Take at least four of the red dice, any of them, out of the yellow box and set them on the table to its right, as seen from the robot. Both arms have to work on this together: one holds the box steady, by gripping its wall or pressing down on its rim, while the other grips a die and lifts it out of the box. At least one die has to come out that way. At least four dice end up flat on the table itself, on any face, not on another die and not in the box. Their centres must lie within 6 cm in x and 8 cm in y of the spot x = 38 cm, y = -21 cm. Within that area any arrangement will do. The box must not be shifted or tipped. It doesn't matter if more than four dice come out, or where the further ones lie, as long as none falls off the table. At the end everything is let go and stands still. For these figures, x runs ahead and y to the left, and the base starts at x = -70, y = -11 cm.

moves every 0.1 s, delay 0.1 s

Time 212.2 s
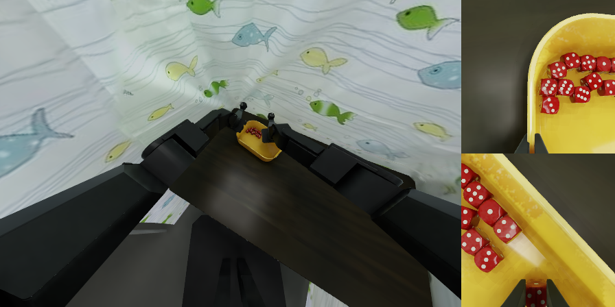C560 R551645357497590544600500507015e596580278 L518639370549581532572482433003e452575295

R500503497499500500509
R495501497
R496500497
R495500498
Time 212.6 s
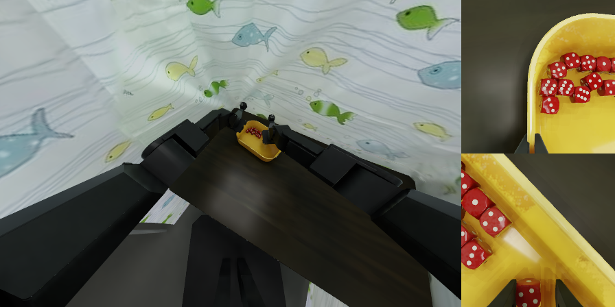C560 R553647356498591542600499506026e596580278 L518639370549581532572482433003e452575295

R495498499
R495498499
R495498499
R495498499501499500483
R494498499501499500483
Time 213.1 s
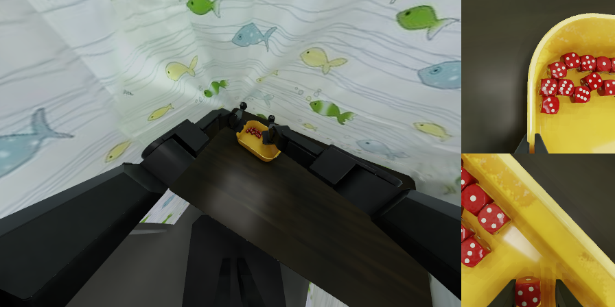C560 R553648356498591542600499506026e596580277 L518639370549581532572482433003e452575295

R495499498501499500491
R495499498501499501495
R496499498500499500495
R497499499500499500495
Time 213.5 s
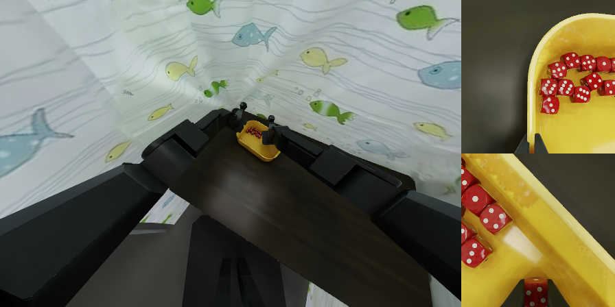C560 R552648356498591542600499506014e596580277 L518639370549581532572482433003e452575295

R497499500
R497499500
R498499499
R498499500
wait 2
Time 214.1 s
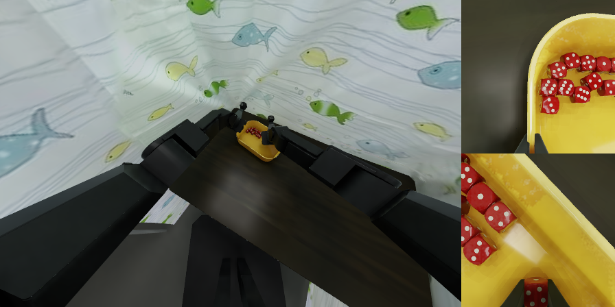C560 R552648356498590543600499506014e596581277 L518639370549581532572482433003e452575295

hold
R501492500
R503484500
R506465499
R512450499
R532447491504502499490
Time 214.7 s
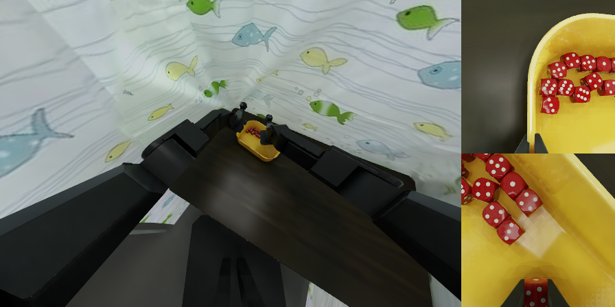C560 R548642352496592539600501508014e598580276 L518639370549581532572482433003e452575295

R545452482504503499490
R558468474503505499504
R563487468502506499500
R563500460500507500500
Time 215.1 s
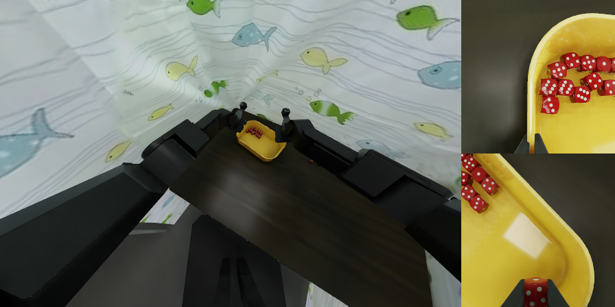C560 R563628343498591542600500505014e613574267 L518639370549581532572482433003e452575295

R563497462501507499500
R563492465502508499500
R562492465502508499500
R562496464501507498500
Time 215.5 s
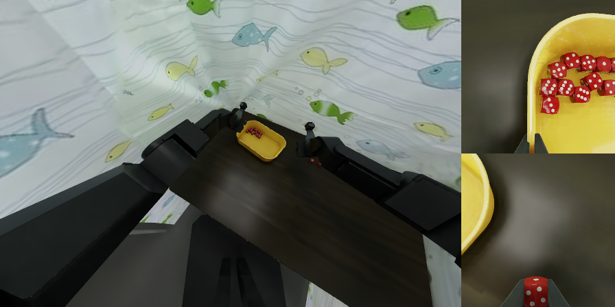C560 R584631326500591541600501497014e627569249 L518639370549581532572482433003e452575295

R562499464501507498490
R556509471501507498490
R549519475501506497504
R534528488500505498500
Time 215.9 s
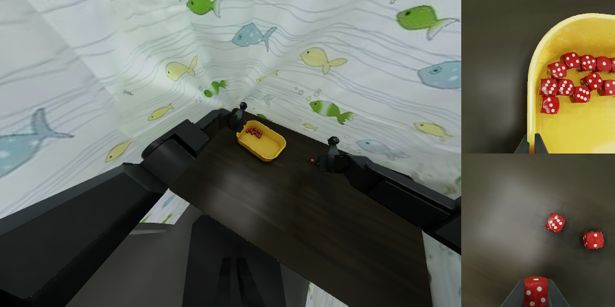C560 R601635312502590543600502490014e636561234 L518639370549581532572482433003e452575295

R526534495499504497500
R519526503500504497500
R509521502499503499490
R509508505
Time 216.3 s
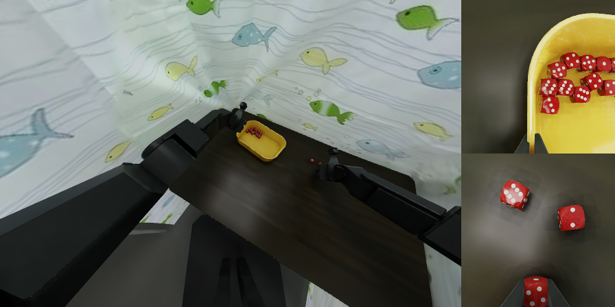C560 R607646308504591541599501488014e635563231 L518639370549581532572482433003e452575295

R512502505501502498504
R512502503500503498500
R512502503500503498500
R512501504500502498500
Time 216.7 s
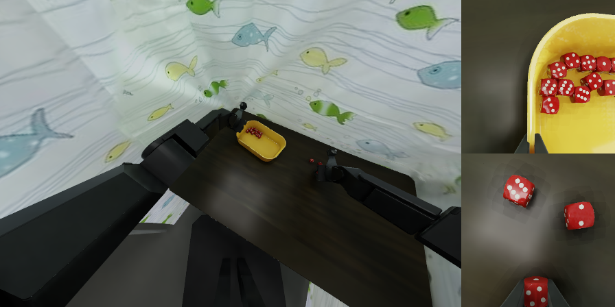C560 R606648308503591541599502488014e635564231 L518639370549581532572482433003e452575295

R511501504500502498500
R512502504500503498500
R512502504500503498500
R512502504500503498500
R512502504500502498500
R511502504500502498500
R512502503500503498500
R512502503500503498500
R507500502500503498522
R503497502500502498522
R503483501501502498515
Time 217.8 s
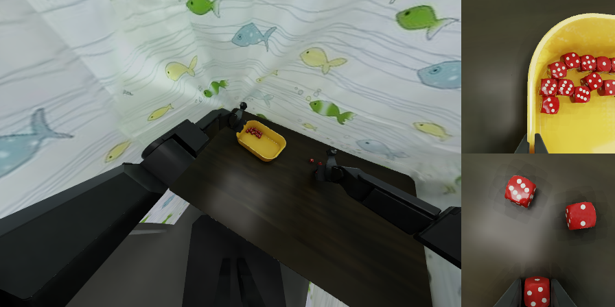C560 R605648308504591542599502488026e635564231 L518639370549581532572482433003e452575295

R506470500
R494452510502498499500
R491440519502497498500
R473450538505493499500
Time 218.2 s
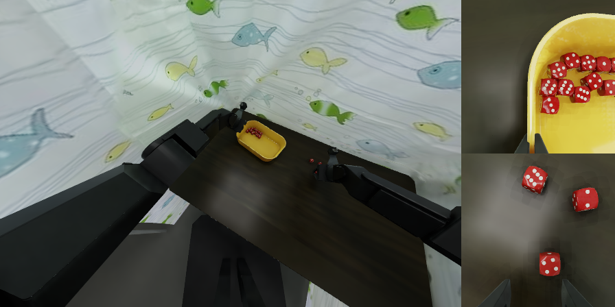C560 R602640305505593537599500487034e635563232 L518639370549581532572482433003e452575295

R459463553506490500500
R453482552503490501500
R450493551502490501500
R459497550502492499500
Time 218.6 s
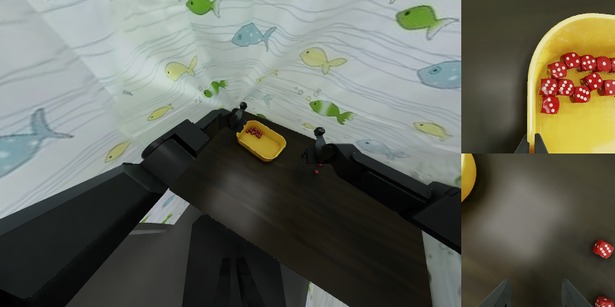C560 R584629322498591541600501503034e631566245 L518639370549581532572482433003e452575295

R463497551502492498500
R460500549501492499500
R459502549501493499500
R460507546501493498500
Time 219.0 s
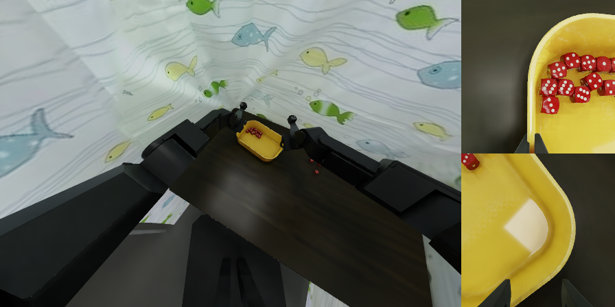C560 R566629337492591541599501517034e620572261 L518639370549581532572482433003e452575295

R461511544501494498500
R472516538500497498500
R482519534500499498500
R498518526
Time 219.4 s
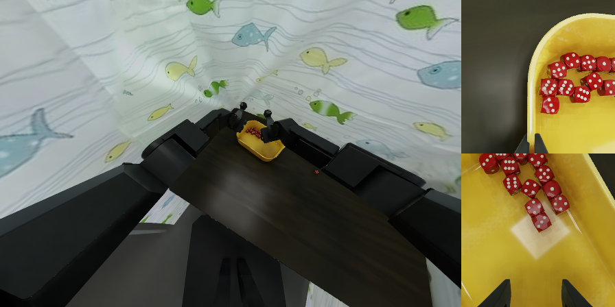C560 R544635352485591539595502531034e603576277 L518639370549581532572482433003e452575295

R507516520500503498500
R511507514501503498500
R512500511500503498500
R509495510
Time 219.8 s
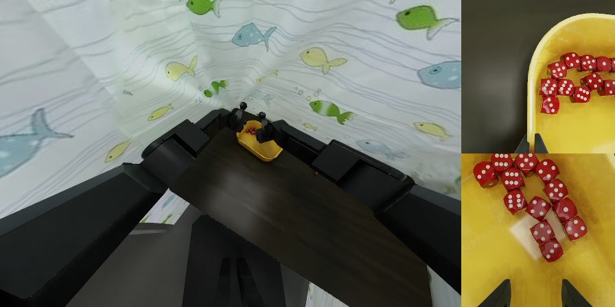C560 R542642355486591538595501531034e597577280 L518639370549581532572482433003e452575295

R509494511502502499500
R507494509
R507495508
R507495507
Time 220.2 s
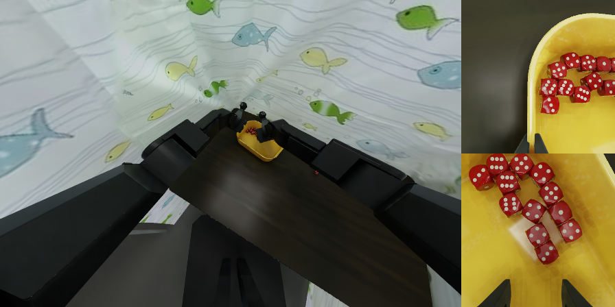C560 R542641356487591539595501531034e597577281 L518639370549581532572482433003e452575295

R506496505
R504498503
R504500502
R504499502
